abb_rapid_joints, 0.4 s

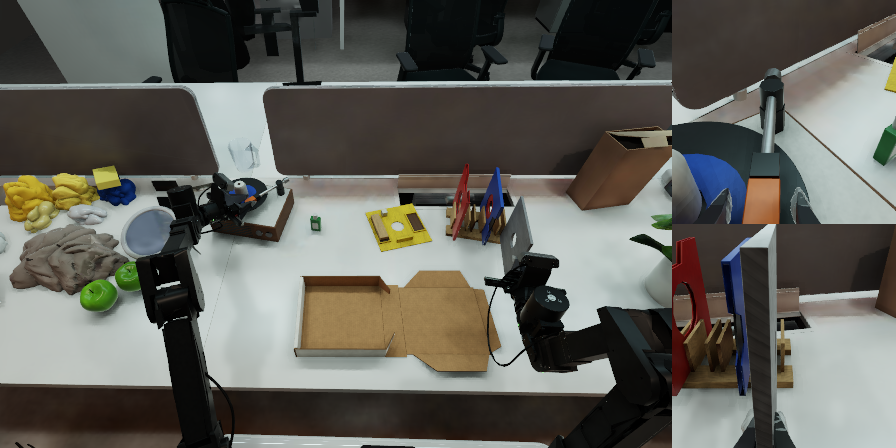R joints -2 101 24 69 11 0, 425 -338 122, 97 -19 -14, -19 -98 0, 6. L joints 19 145 117 3 61 24, 637 357 116, 68 -69 -24, -71 -70 1, 29. Camera -66 76 819, 66 3 -75, 2 -100 -2
T_ROB_R: MoveAbsJ [-1.5,101.5,24.3,69.0,10.5,0.3], vmax, fine, tool0;
T_ROB_R: g_MoveTo 6.0;
T_ROB_L: MoveAbsJ [18.6,145.5,117.1,2.7,61.4,24.5], vmax, fine, tool0;
T_ROB_L: g_MoveTo 28.6;

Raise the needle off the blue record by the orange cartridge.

T_ROB_R: MoveAbsJ [-1.1,99.7,22.3,70.7,11.4,0.5], vmax, fine, tool0;
T_ROB_R: g_MoveTo 0.0;
T_ROB_L: g_MoveTo 30.1;
